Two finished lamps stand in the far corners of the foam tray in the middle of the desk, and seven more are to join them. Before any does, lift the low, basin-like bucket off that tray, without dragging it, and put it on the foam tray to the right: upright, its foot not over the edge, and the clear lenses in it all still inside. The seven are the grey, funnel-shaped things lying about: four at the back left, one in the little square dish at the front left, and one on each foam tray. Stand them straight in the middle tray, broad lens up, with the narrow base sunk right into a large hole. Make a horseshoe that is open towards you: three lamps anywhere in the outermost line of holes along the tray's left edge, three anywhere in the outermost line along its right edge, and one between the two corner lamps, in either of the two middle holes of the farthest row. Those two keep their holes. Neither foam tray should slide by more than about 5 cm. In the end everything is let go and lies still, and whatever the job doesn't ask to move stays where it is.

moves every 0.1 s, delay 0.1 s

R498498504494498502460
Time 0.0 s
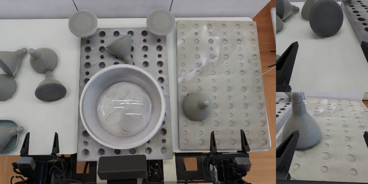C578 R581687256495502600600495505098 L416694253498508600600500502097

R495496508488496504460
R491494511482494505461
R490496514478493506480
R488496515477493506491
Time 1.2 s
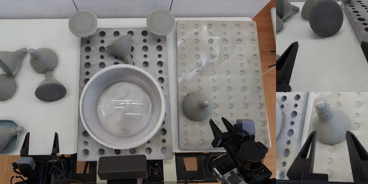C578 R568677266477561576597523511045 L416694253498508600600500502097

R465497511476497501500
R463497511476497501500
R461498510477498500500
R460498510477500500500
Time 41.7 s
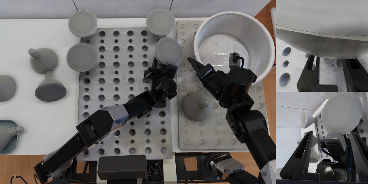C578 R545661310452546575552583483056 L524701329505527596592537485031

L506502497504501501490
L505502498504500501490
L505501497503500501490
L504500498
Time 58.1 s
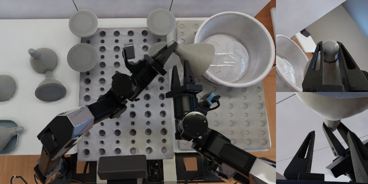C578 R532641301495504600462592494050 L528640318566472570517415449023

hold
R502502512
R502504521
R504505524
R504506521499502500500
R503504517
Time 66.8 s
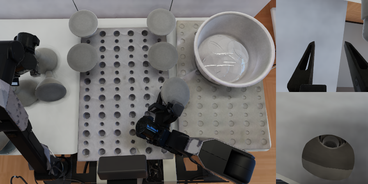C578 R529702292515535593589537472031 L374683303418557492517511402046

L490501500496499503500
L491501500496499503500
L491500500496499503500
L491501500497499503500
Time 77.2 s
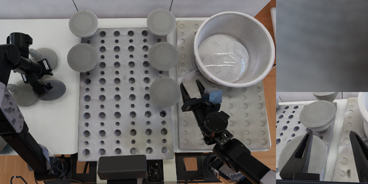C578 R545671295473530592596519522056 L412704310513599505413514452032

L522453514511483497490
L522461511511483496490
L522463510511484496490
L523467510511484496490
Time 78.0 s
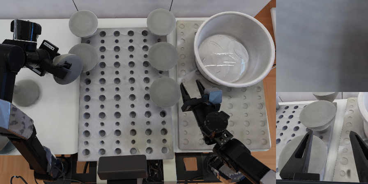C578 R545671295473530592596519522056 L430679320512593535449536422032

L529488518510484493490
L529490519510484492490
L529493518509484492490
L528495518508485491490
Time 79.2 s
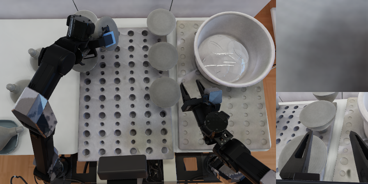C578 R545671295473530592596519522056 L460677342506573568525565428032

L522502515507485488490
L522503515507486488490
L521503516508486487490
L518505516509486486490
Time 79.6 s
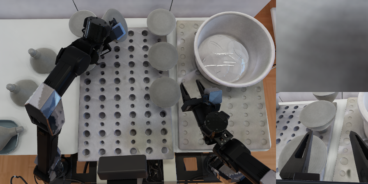C578 R545671295473530592596519522056 L468681348502567575550564441032

L516507516509486486490
L514511515508486486490
L514513515508487486490
L512516514509487487490
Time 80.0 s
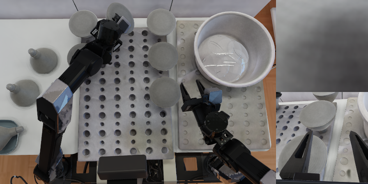C578 R545671295473530592596519522056 L474685354498557582571558461032

L510516514509487486490
L508517512509489487490
L506516510508491489490
L504512507507492491490
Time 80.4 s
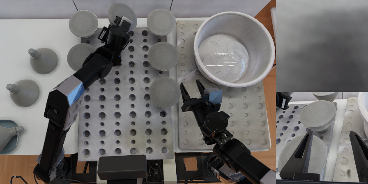C578 R545671295473530592596519522056 L478694359493549587585548480032

L502505505504495495490
L501501504504497496490
L501499504505497495490
L500500504504497495490
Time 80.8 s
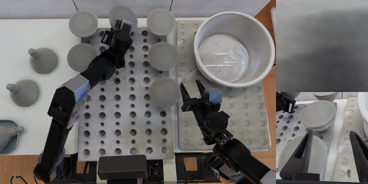C578 R545671295473530592596519522056 L479699360491545589589544487032

L500501503503497496490
L500501503503497497490
L500500503504497497490
L501499503504498496490
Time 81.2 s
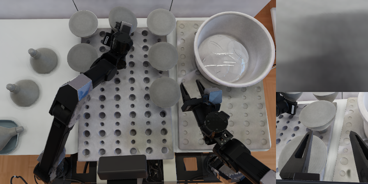C578 R545671295473530592596519522056 L479703361490543589591541490032

L500497503503498497490
L499495502502499498490
L499494502
L499494502
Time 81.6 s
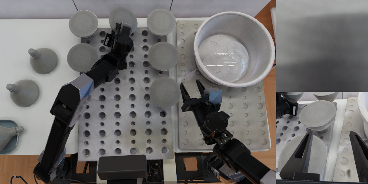C578 R545671295473530592596519522056 L480704361489542590592540492032

L499493502
L499493502
L499494502
L499495501
L499495501
L499496501
L499498501
hold
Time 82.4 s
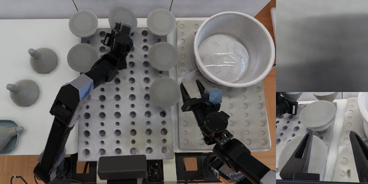C578 R545671295473530592596519522056 L480703361490541591592539493032

hold
L500502500
L500505500501500500490
L500507500
L501510499
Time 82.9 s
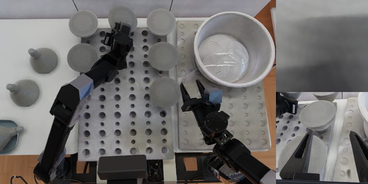C578 R545671295473530592596519522056 L480702362490539591592538494032

L503509499
L504507500
L505505500
L506504499
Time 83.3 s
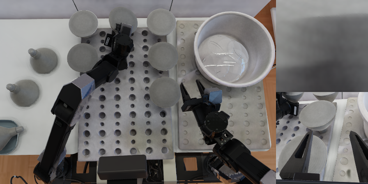C578 R545671295473530592596519522056 L480704362489540591592538494032

L505505499500499499490
L503506499500498496490
L500507499500497492490
L499508499500496489490
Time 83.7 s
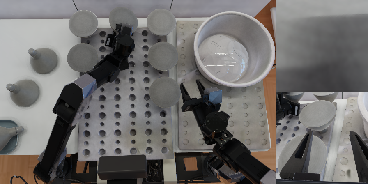C578 R545671295473530592596519522056 L481705362488539591594534498032

L497508500500495486490
L496509500500494485490
L496510501500494485490
L495511501499495485490
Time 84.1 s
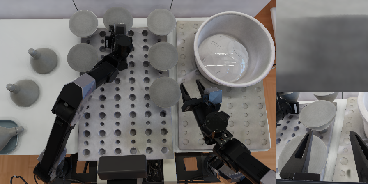C578 R545671295473530592596519522056 L479705363488539591599514507032

L497509500499498492490
L498507500
L499505500
L499504500
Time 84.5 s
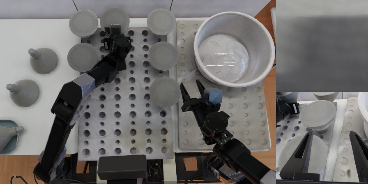C578 R545671295473530592596519522056 L479707363489540591599503510032

L499504500
L499504500
L499503500
L499502500
hold
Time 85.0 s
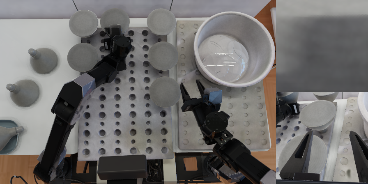C578 R545671295473530592596519522056 L479708363489540591599503510032

hold
L500501500500500500525
L500501500500500500525
L500500500500500500521
hold
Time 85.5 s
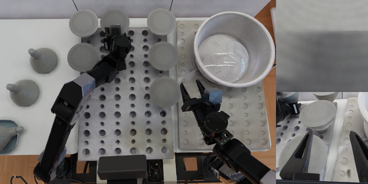C578 R545671295473530592596519522056 L479708363489540591599503510054

hold
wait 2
L501496489
L501491478
L503485469
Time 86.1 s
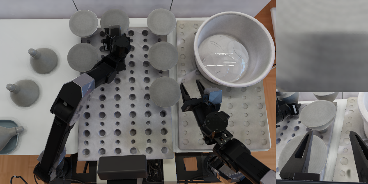C578 R545671295473530592596519522056 L478707361488540591599504511055

L508481465500500500500
L507473461500498501490
L505466459501496502490
L495456463503494503493
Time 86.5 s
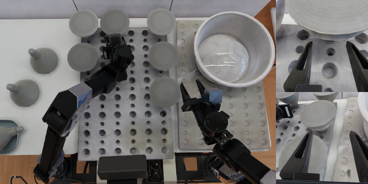C578 R545671295473530592596519522056 L479699348485540590599505515050

L485451469504492503500
L476460478504491501500
L472471484504492500500
L469484486503493500500
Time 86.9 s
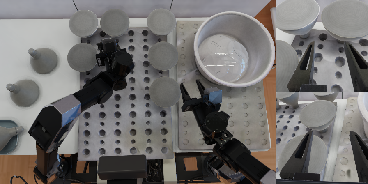C578 R545671295473530592596519522056 L472682338473534590596507526046

L467491487502493500500
L463495489502492500500
L462496489502492500500
L462497489502492499500
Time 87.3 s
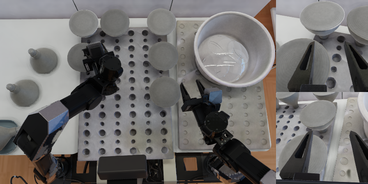C578 R545671295473530592596519522056 L460679332464532588593507535046

L462499489502492499500
L462500490502493499500
L462502490502493499500
L462503490502492499500
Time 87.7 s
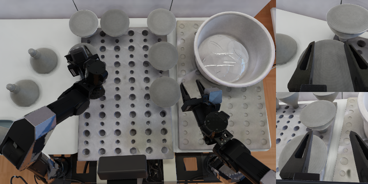C578 R545671295473530592596519522056 L446678328457530585590504544046

L462504490502492499500
L462506491502492499500
L461506491502492500500
L462508491501492500500
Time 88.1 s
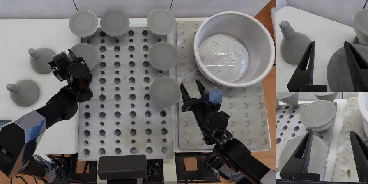C578 R545671295473530592596519522056 L432679324448527581585501553046

L463509492501492499500
L476506495501495499500
L479506497501496500500
L480506498501496500500
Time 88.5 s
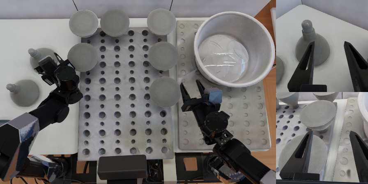C578 R545671295473530592596519522056 L420682321442526577580500560046

L478507498501496500500
L485506499
L488505500500497500500
L490504501
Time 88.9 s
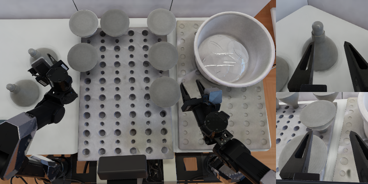C578 R545671295473530592596519522056 L413684321439525575577499564046

L491504502
L491504502501498500500
L492505502
L493505502
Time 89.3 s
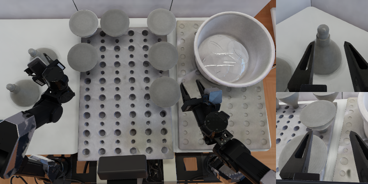C578 R545671295473530592596519522056 L410684321437524574576498565046

L492505502
L494504501499499500500
L497503500
hold
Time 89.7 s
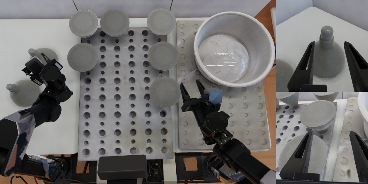C578 R545671295473530592596519522056 L407685322436524573575498566046

hold
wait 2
L493504508
L488507514
L485508515
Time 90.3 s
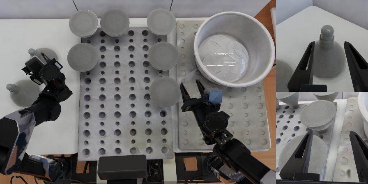C578 R545671295473530592596519522056 L406686323436525573575499566046

L489505512
L491503510
L493502509
L493502507
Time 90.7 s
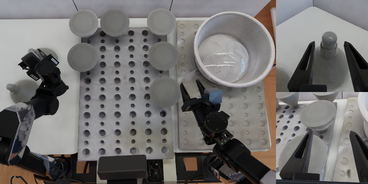C578 R545671295473530592596519522056 L402688327436525573575499566046

L494502507
L495501507
L496501505
L497501504
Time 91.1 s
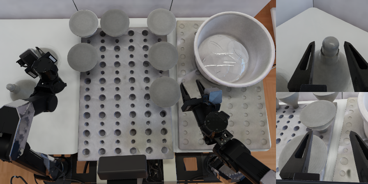C578 R545671295473530592596519522056 L400689330436525572575499566046

L496501505
L497501504501500501460
L499501502501500501460
L500501500500500500468
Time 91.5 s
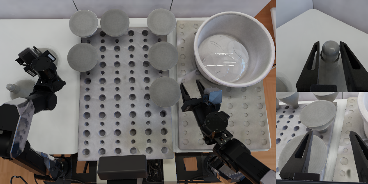C578 R545671295473530592596519522056 L399689331436524573575499566028

L500501500499500500477
L500500500500500500477
L500501499499500500477
hold
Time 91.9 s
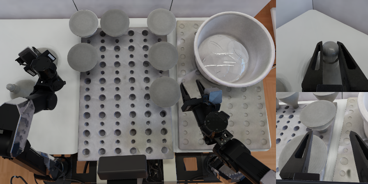C578 R545671295473530592596519522056 L399689332436524573575498566023

hold
hold
hold
L501485500
L502470500501500499490
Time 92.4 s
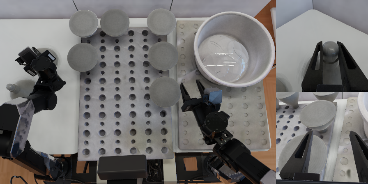C578 R545671295473530592596519522056 L399689331436525572575500566023

L502471500
R492500501500498505493 L507464500508499494490
R484499503499497509493 L513463498509498490490
R481500503497497509500 L516459497510499489490
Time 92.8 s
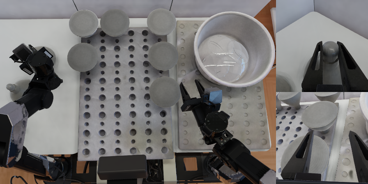C578 R544670296471529591595523523052 L399681331436528571573496568023

R475500504496495512500 L518456497513500488490
R469497506496494516500 L520458496514500487490
R477499505498496511500 L516470497511500491490
R475500505497495511500 L518472496512500490490
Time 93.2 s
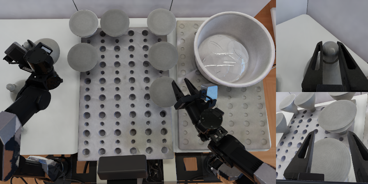C578 R535669297461527588588541526050 L405668329439527574570475567023

R469500505496494515500 L521473495513500487490
R464498507495494517500 L528470495515502485490
R462500507494493517500 L528470494516502484490
R461500506495493517500 L530476494515503483490
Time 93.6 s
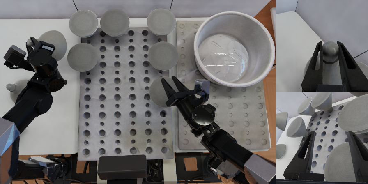C578 R525668298450522584574561528050 L413660328443524578563453561023

R462501507495493517500 L531480494514503483490
R462501507494493517500 L533485493513503483490
R462502507494493517500 L534488493512503483490
R462502507494493517500 L535492492511504482490
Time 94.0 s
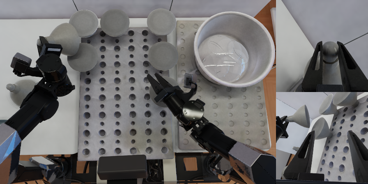C578 R512665300439513578553580528050 L425656326450522584551430549023

R462503507494493517500 L535494492511504481490
R462503507494493517500 L536498491510504482490
R461503507494493516500 L536501490509504482490
R460504508494493516500 L536503489508504481490
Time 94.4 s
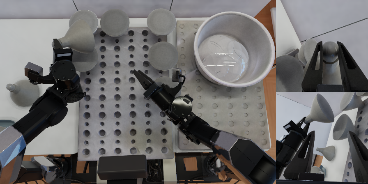C578 R499663302430502572528593525050 L437655323458521588533413536023

R460504509495493517500 L535504488508504481490
R473507506497495509500 L523501492505503489490
R475509506497496506500 L519501492504502490490
R476504506496496508500 L518501492505501488490
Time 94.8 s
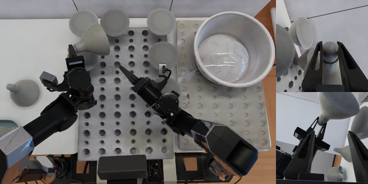C578 R488662305426492567508598520050 L448658320466521591516405528023

R476500505497496510500 L521502492505502489490
R482504504498497506500 L515501494504502492490
R484505504499498503500 L512500495503502493490
R486503504499498503500 L511499495503501493490
